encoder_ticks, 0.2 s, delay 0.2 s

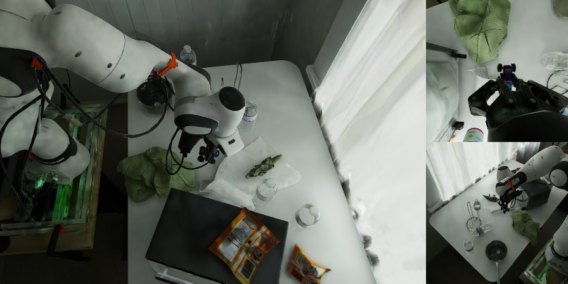R joints -18 18 14 -126 -4 134 14, 506 -30 117, -17 5 -98, 25 97 0, 27. Camera 486 -444 1005, 4 45 -89, 100 -7 1
1838,2248,2210,615,2006,3575,2204,27

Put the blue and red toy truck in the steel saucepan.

1859,2170,2244,554,2039,3563,2242,0
